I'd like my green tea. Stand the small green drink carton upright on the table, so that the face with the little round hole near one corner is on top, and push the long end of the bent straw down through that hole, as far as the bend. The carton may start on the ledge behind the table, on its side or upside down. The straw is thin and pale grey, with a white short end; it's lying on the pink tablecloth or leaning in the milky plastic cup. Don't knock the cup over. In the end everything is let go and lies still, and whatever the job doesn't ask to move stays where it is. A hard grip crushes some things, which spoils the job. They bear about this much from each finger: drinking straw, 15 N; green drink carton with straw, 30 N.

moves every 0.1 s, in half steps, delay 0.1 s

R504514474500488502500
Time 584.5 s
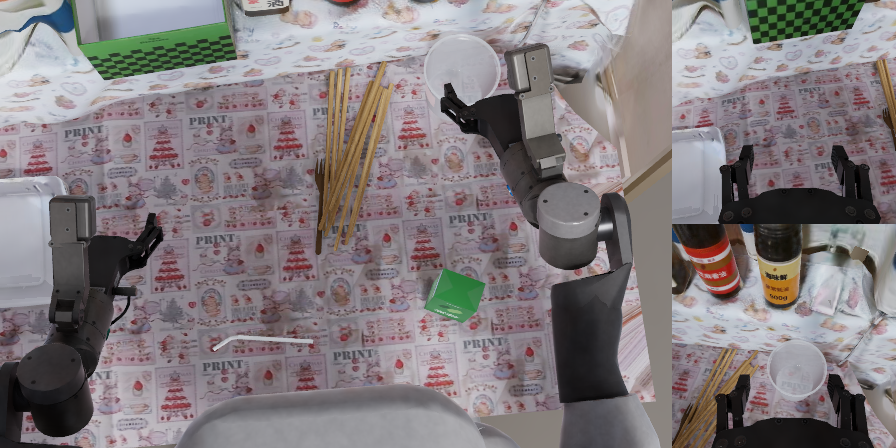C577 R544769355478554581597501525073e571733222 L436775315505561579600499494072e435722183

R508526447500476502500
R517534442500476500500
R515532441502476500500
R513536437502472502500
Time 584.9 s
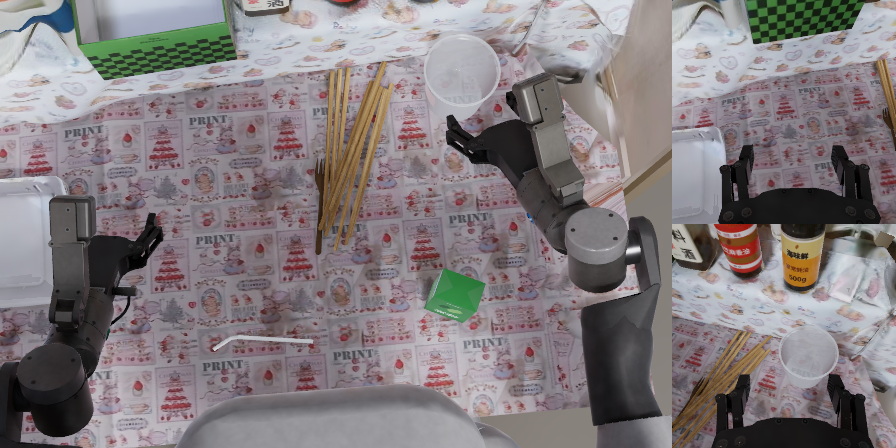C577 R544772348467554578593502538073e578730217 L436775315505561579600499494072e435722183

R515536439500476502500
R517536442500476502500
R513534437502472502500
R518536442502476500500
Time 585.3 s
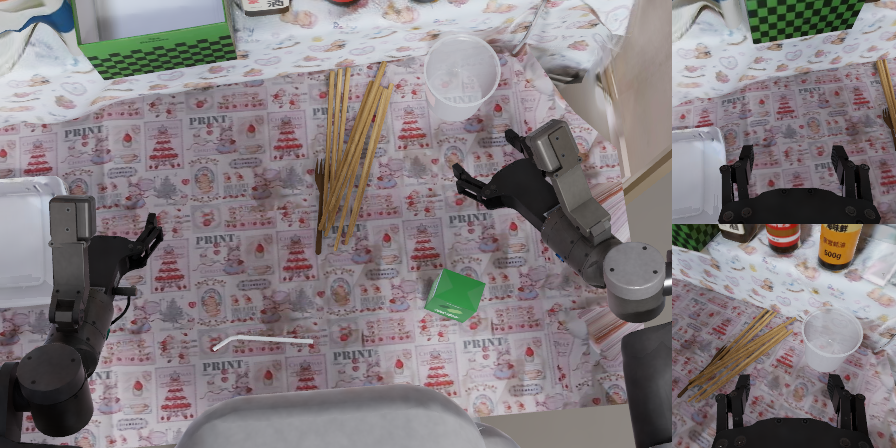C577 R546779334449551570582504557073e588724212 L436775315505561579600499494072e435722183

R517534442502478502494
R513536435503474505494
R515534441504476503500
R515536441504476503500
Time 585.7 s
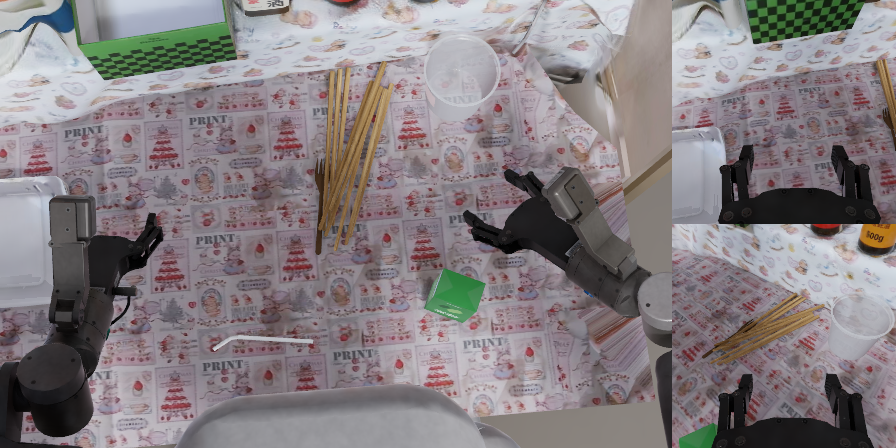C577 R548785322436547561570503571068e594720210 L436775315505561579600499494072e435722183

R511534437503474505500
R513536441501478504500
R512534443505478507500
R510532443507476507500
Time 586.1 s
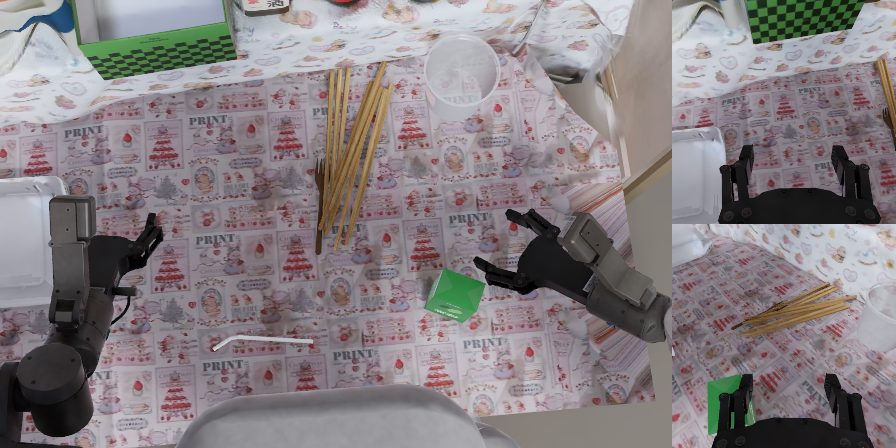C577 R549791310425543550556503583067e597718211 L436775315505561579600499494072e435722183

R514532447505478505500
R508518471502486502500
R507514477502490502495
R503512476505488505495
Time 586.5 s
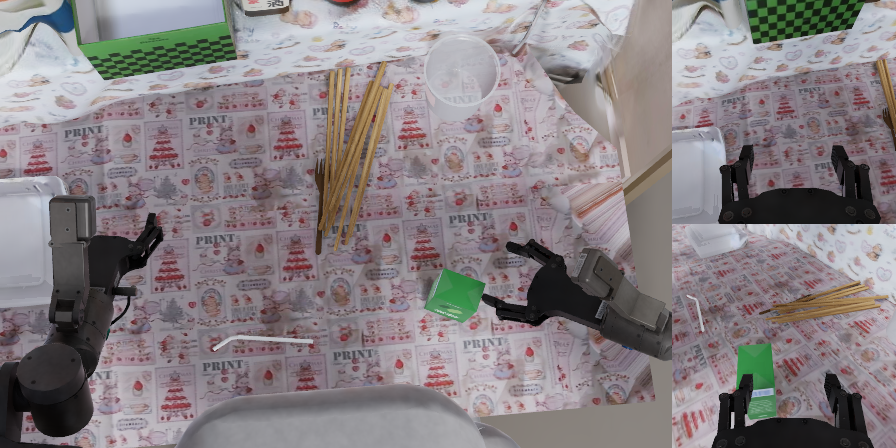C577 R551796301418539541546502589067e598719214 L436775315505561579600499494072e435722183

R506516475504490503500
R505512480502492502500
R503508482502492502500
R502508488502494502500e516494516
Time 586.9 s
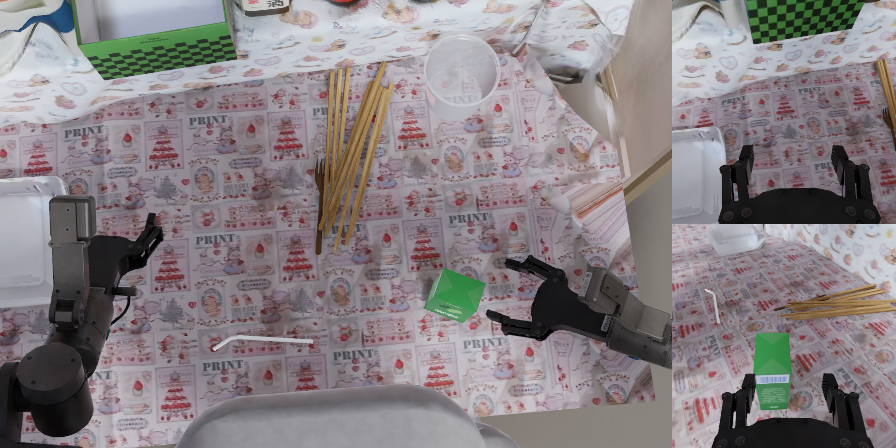C577 R552798296414536535538501592063e598720217 L436775315505561579600499494072e435722183

R502506488504496503500e518492517
R504508484502494500500
R502508486502494500500
R503504492
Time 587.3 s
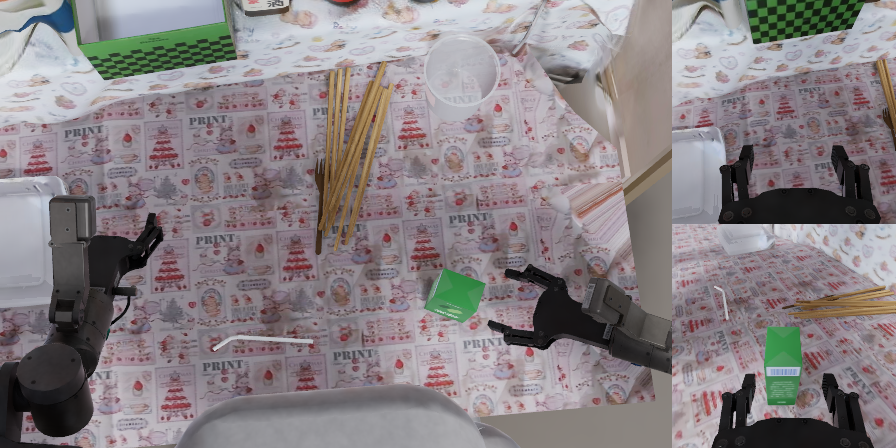C577 R552800293412534533535500594063e600719219 L436775315505561579600499494072e435722183

hold
Re509496509
Re509496509
hold
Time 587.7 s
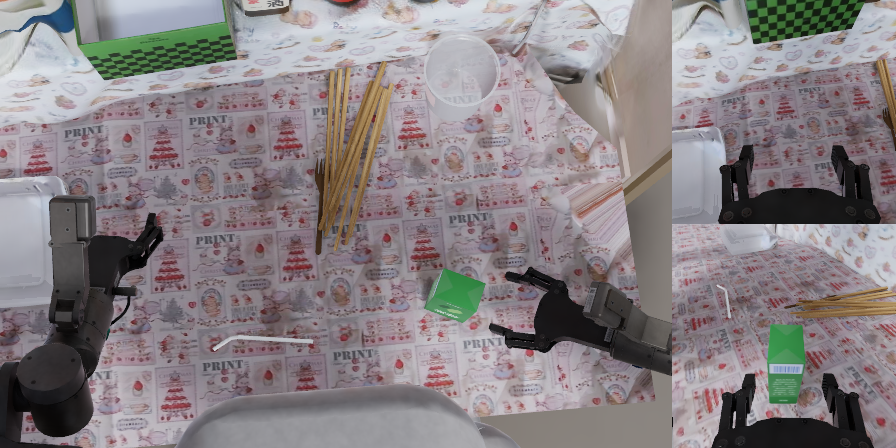C577 R552800292412534532534499594063e600719220 L436775315505561579600499494072e435722183

hold
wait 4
R477512507500504502500
R454524512498510502500
R437526513498506502500
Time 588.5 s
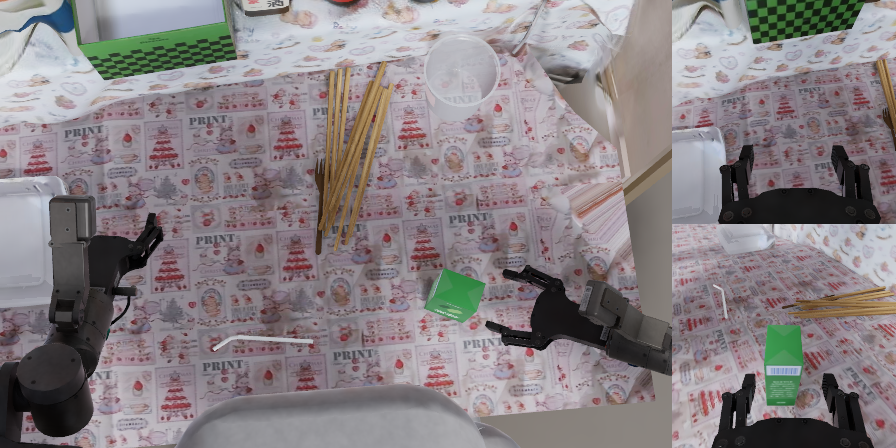C577 R550802294412534534536499593063e599720221 L436775315505561579600499494072e435722183

R439522517
R453518519
R466514513
R483510506498502500492
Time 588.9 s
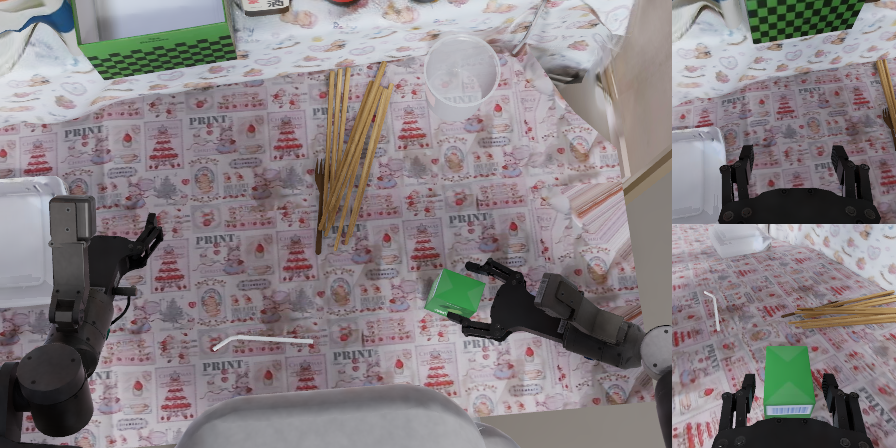C577 R540805297413533536538499593063e594723222 L436775315505561579600499494072e435722183

R494504499498500500492
R499504496498500500484
R499504496498500500484
R499504496498500500484
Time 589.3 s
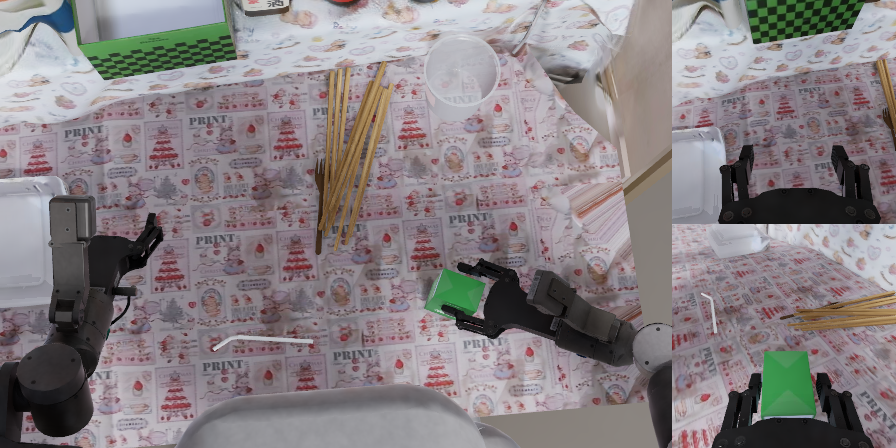C577 R538806298413533536538499592052e593724223 L436775315505561579600499494072e435722183

R501504496498500500484
R500504498498500500488
R500502498498500500489
R498502498498500500492
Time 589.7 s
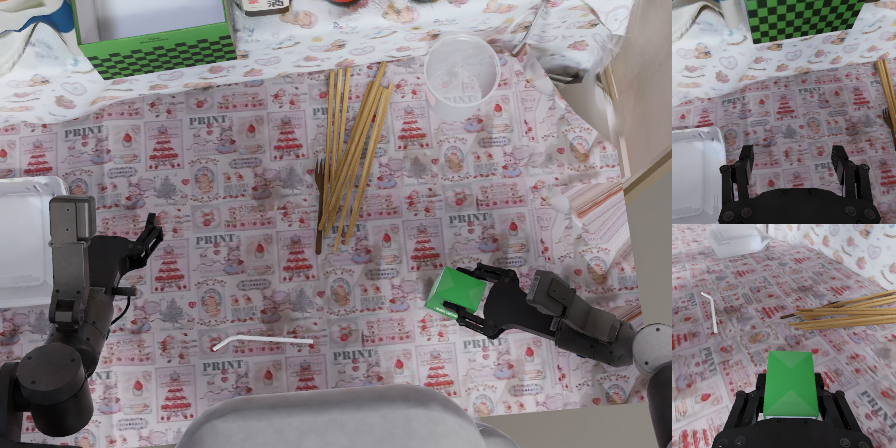C577 R538806298413533536538500592040e593724222 L436775315505561579600499494072e435722183

hold
R496474501500498488490
R493446507501498478490
R492456513504498470490
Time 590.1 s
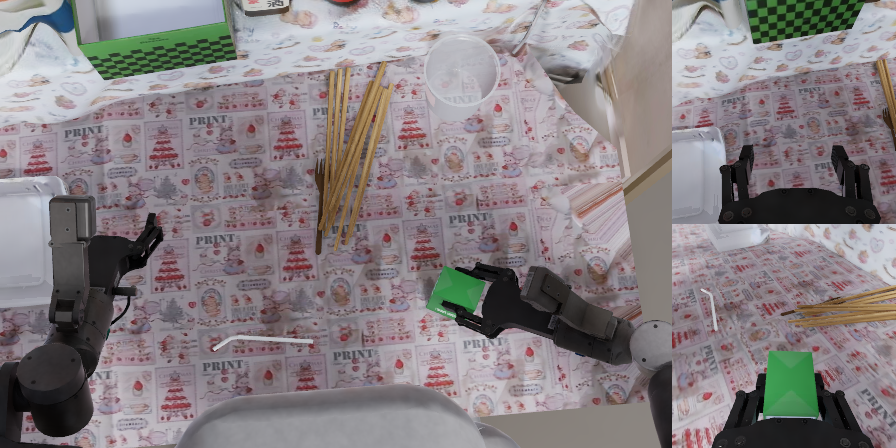C577 R538806298414537536538500592040e595723221 L436775315505561579600499494072e435722183

R487482518503498466490
R485494518503498466490
R487494520503496466490
R484498516501494466490
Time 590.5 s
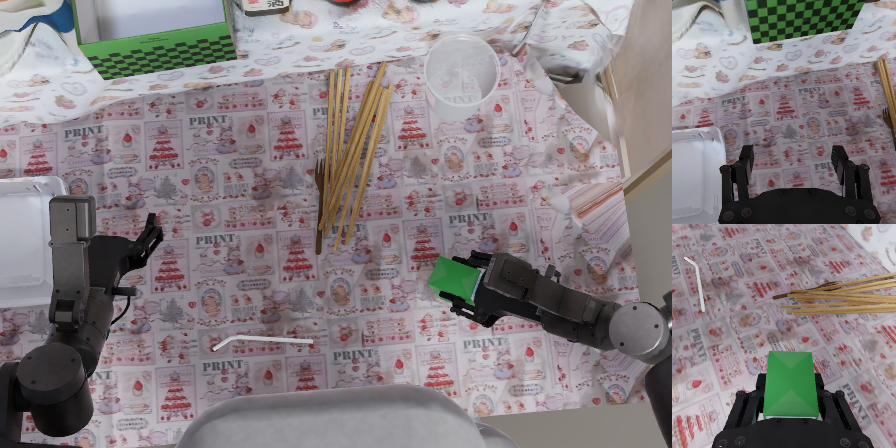C577 R537803301428560534535489593040e600717215 L436775315505561579600499494072e435722183

R483498520501494466490
R482494524501494468490
R482494524501494468490
R483496522499494467490
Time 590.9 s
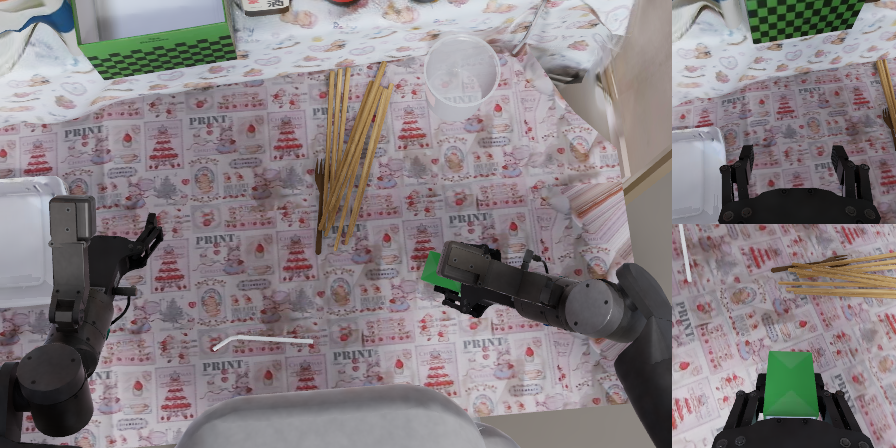C577 R536804303443576531529484594040e601717217 L436775315505561579600499494072e435722183

R479496521499492467490
R478496523499490467490
R478496523496490469490
R478498523494492469490
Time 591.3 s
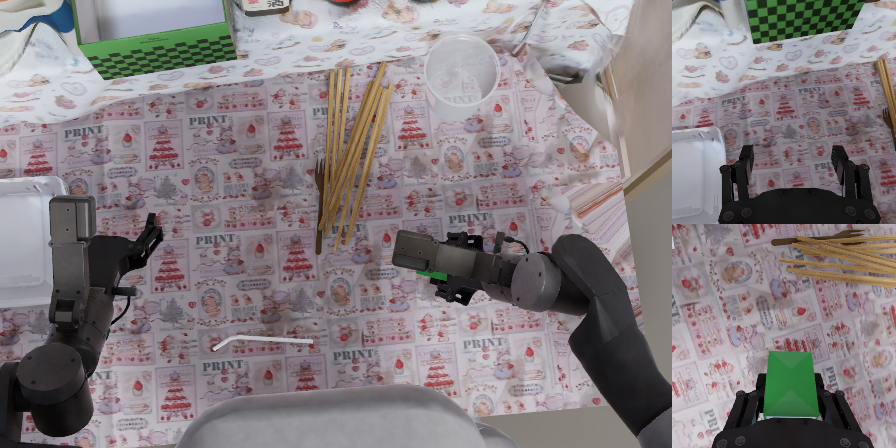C577 R534806306466590526519480596040e599721227 L436775315505561579600499494072e435722183

R478498523495492467490
R481500521495490467490
R483502522492490469490
R485504522490490468490
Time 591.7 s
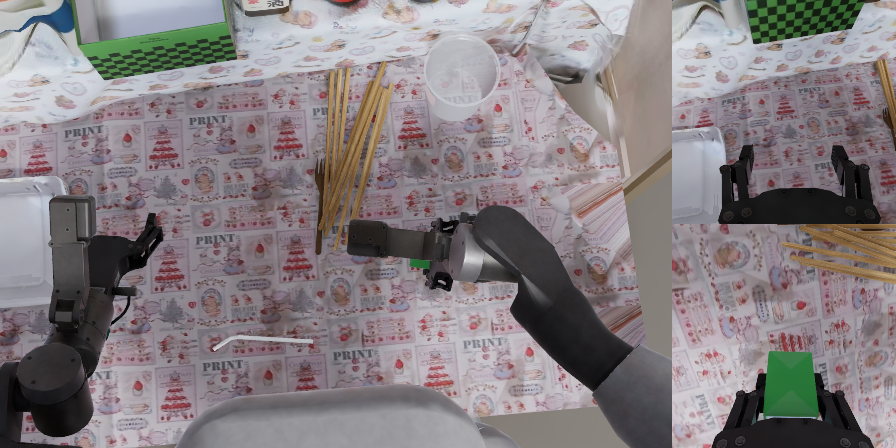C577 R532807309488597519508482598040e593725242 L436775315505561579600499494072e435722183

R484504524491490466490
R487502522491490466490
R487502522490490468490
R489508523488490468490e444470609
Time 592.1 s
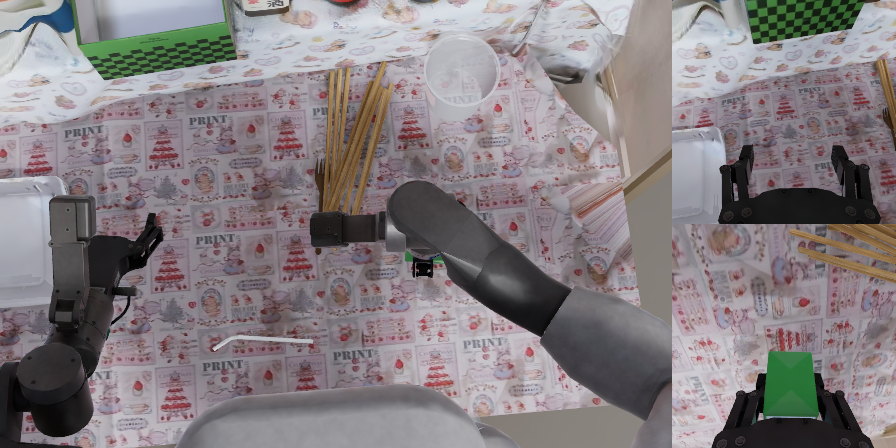C577 R530809312511599511499489599040e584724260 L436775315505561579600499494072e435722183

R491512523489490466490e437446628
R501520524494492475490
R505524523500494486490
R501528506497498493490
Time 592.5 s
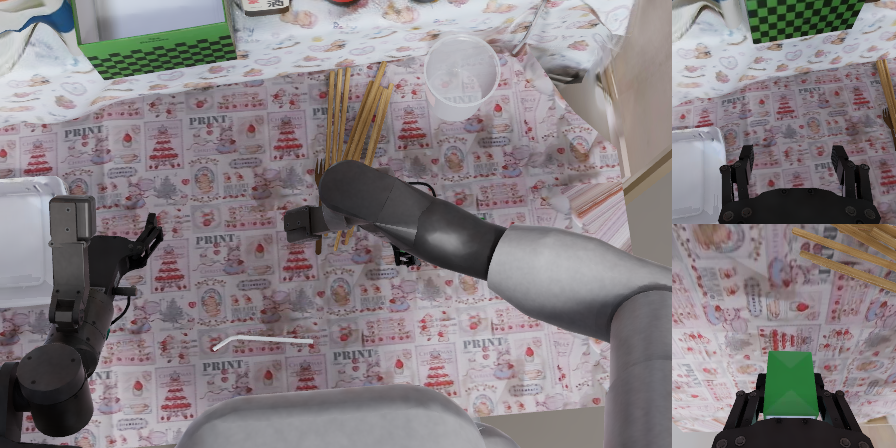C577 R528812315529596505492497600040e573719278 L436775315505561579600499494072e435722183

R496524501
R498520500e484494512
R498518500498498498490e488492514
R501512508
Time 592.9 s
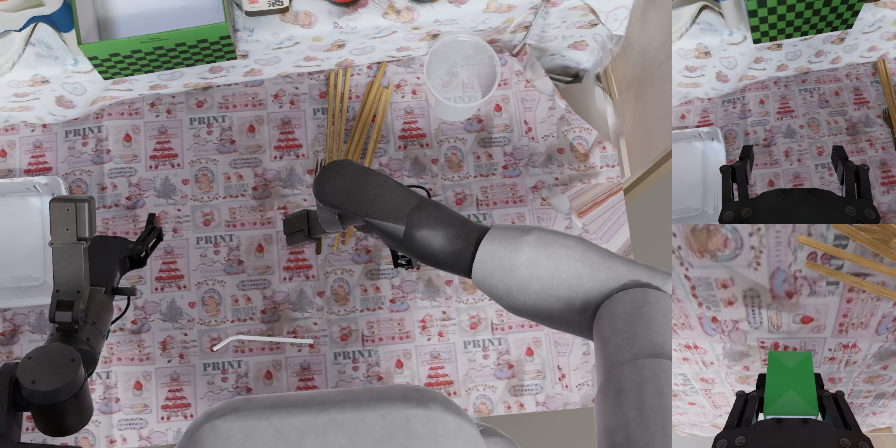C577 R528817315530595503492499600040e569719278 L436775315505561579600499494072e435722183

R497512506498498498490
R498514502
R496510501
R496504499
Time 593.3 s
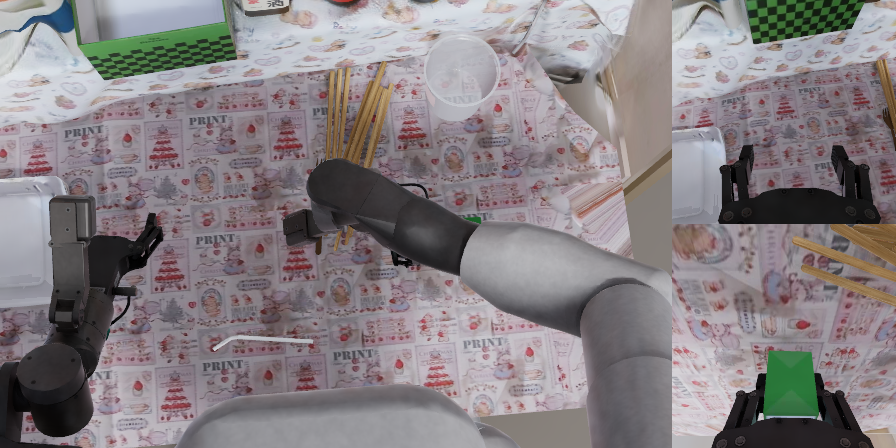C577 R528819316533594504491499600040e566719279 L436775315505561579600499494072e435722183

R496502499e497494510
R496500499e497494510
R501498506
R501498504
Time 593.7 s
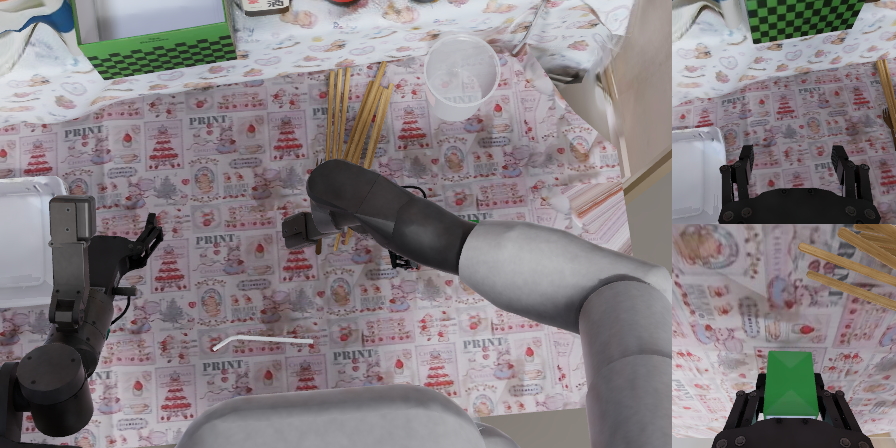C577 R528820316533594504490500600040e565719280 L436775315505561579600499494072e435722183

hold
hold
hold
hold
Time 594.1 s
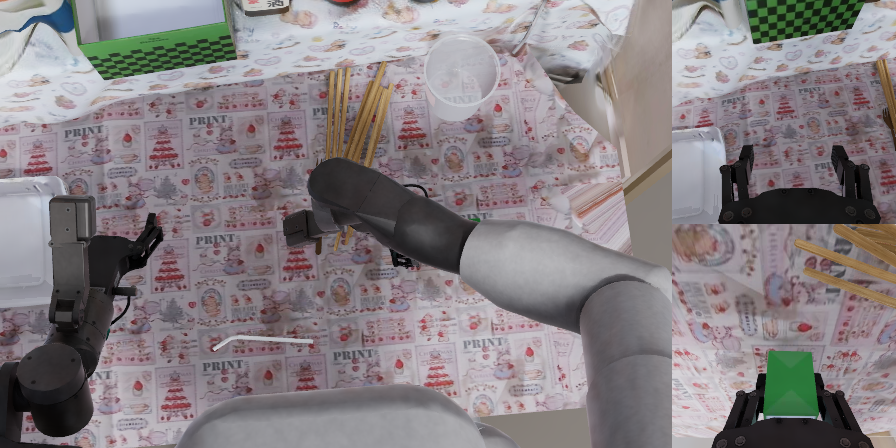C577 R528820316533594503491500600040e566719280 L436775315505561579600499494072e435722183

hold
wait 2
R500506500
R500514500
R500518498500500498490
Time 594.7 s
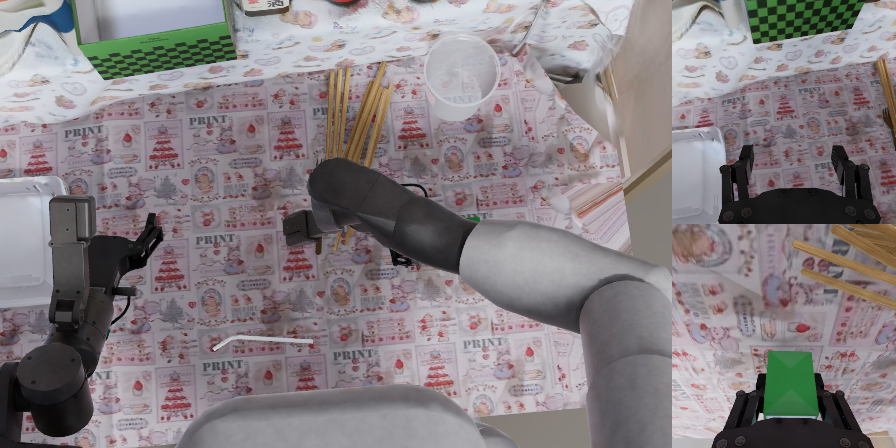C577 R528821316533594504490499600040e565719280 L436775315505561579600499494072e435722183

R501518494
R501512496
R501508496
R498504498500500500525
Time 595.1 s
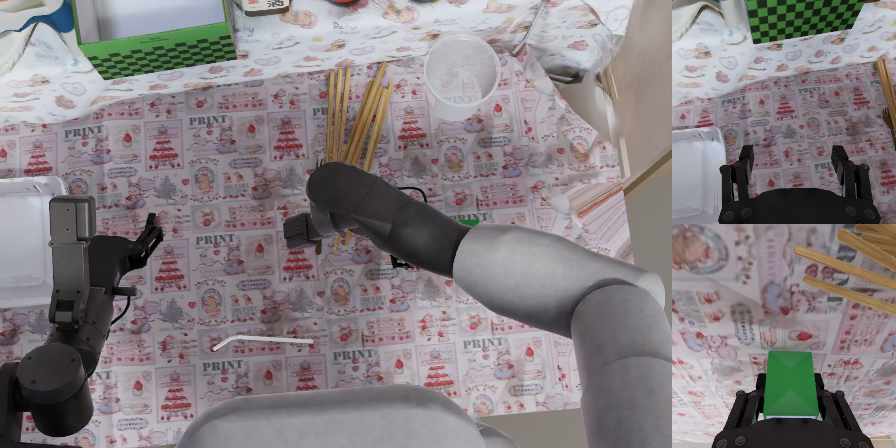C577 R528823316534594504491499600040e564720279 L436775315505561579600499494072e435722183

R498504498500500500525
R498504498498500500519
R501502496
hold
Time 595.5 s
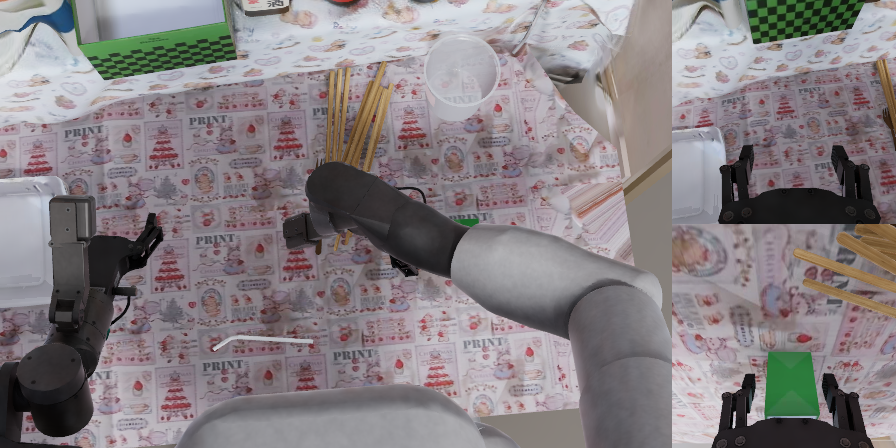C577 R528823316534594504490499600063e563720279 L436775315505561579600499494072e435722183

hold
hold
R508500499498500516500
R514500502497500532500
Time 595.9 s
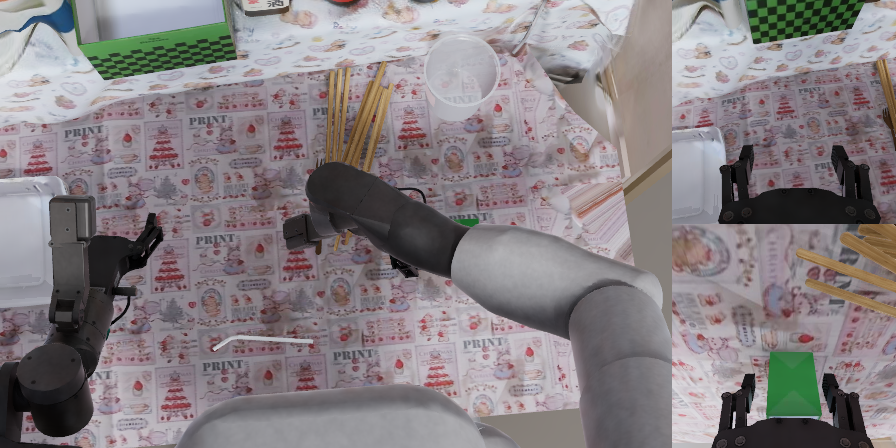C577 R528824316532595504490499600063e565720278 L436775315505561579600499494072e435722183

R524500503499502538500
R516498500497502538500
R518498501497502538500e575488468
R520496503497500538500e569486470
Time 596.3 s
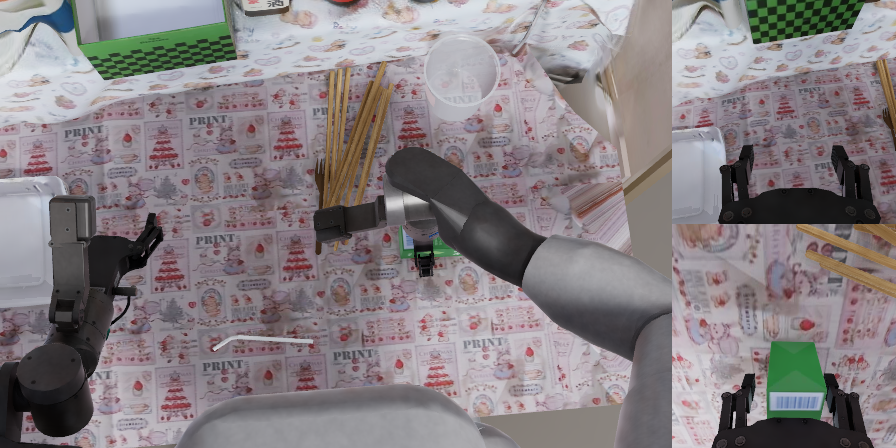C577 R531824316510600501491499600063e580720273 L436775315505561579600499494072e435722183

R524496503497500536500
R522498503497502536500
R522498503499502536500
R526500502497502536500
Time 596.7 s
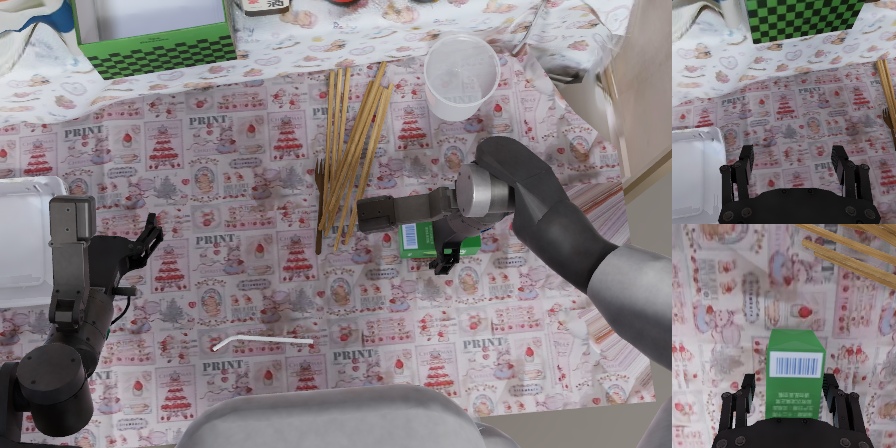C577 R534823316478598499490499600063e593718266 L436775315505561579600499494072e435722183

R520502501497502520500
R520502505500502516500
R510498501499500524500
R524502501497502522500
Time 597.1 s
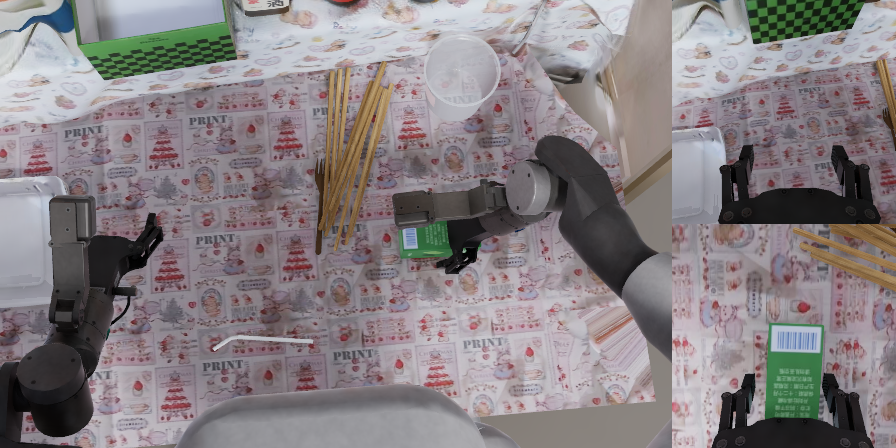C577 R536822316460592497490499600063e597717262 L436775315505561579600499494072e435722183

R520502503497502522500
R518500503497502522500
R520500501497502522500
R512502500498502514500
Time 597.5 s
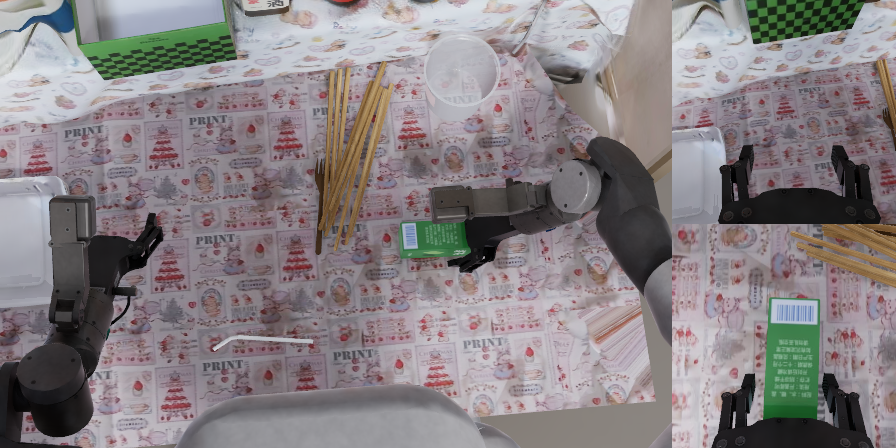C577 R540822317447585496491499600063e598716262 L436775315505561579600499494072e435722183

R506504501
hold
hold
hold
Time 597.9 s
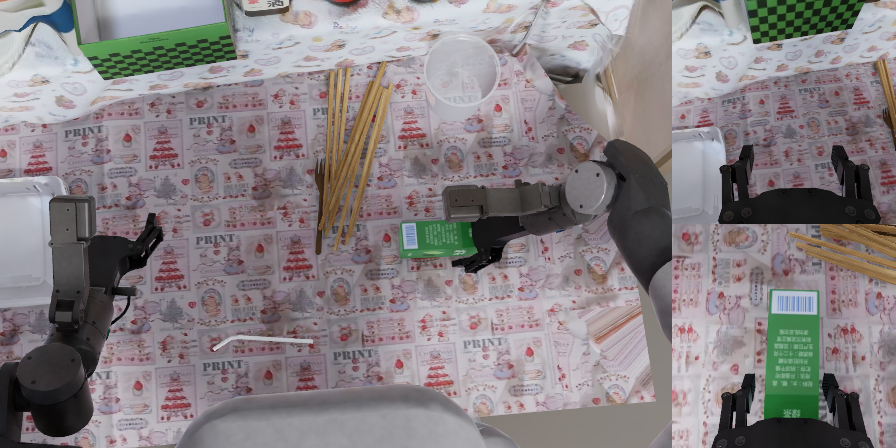C577 R541822317442582496492499600063e597717262 L436775315505561579600499494072e435722183

hold
R500500500500500500492
R500500500500500500492
R500500500500500500484
R500500500500500500484
R500500500500500500484
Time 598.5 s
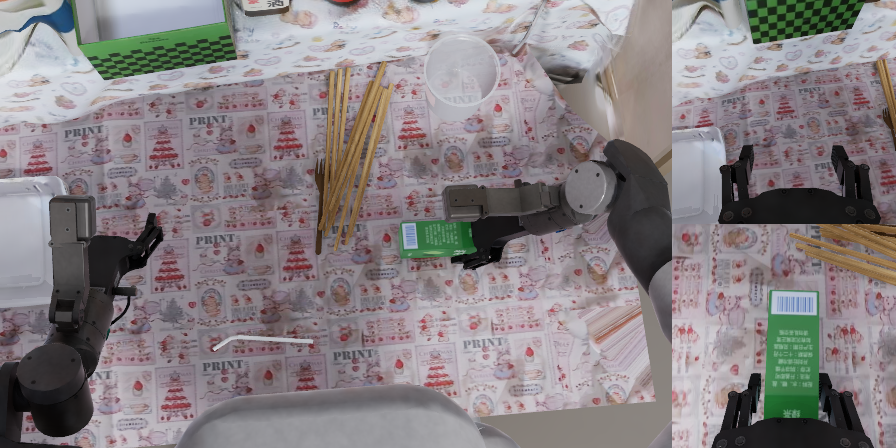C577 R541822317442582496492499600053e597717262 L436775315505561579600499494072e435722183

R500500500500500500484
R500500500500500500487
R500500500500500500489
R500500500500500500492
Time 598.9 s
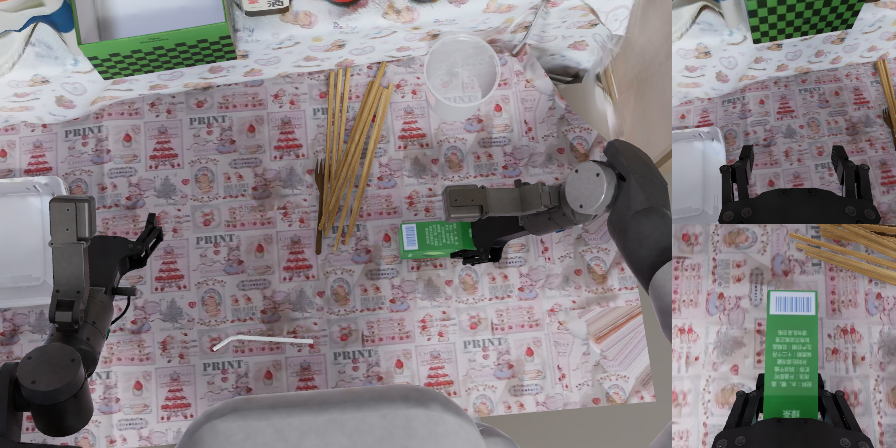C577 R541822317442582496492499600040e597717262 L436775315505561579600499494072e435722183

R500500500500500500492
R500470502502498500490 L505508495495504503500
R499440504504496499490 L508516487493506507500
R499424506506496499490 L512516486491508507500
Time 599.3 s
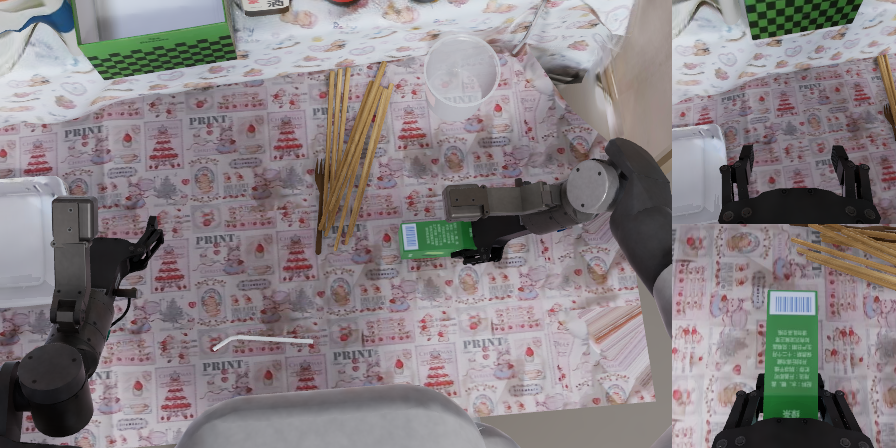C577 R541819317443582496491499600039e599715261 L436776315505562578600501493072e434722183

R496450501 L510512489493506505500
R496472501516492498490 L512516488493510507494
R495478503529486494490 L515524480488512510494
R495484503533482493490 L518530476484514512493
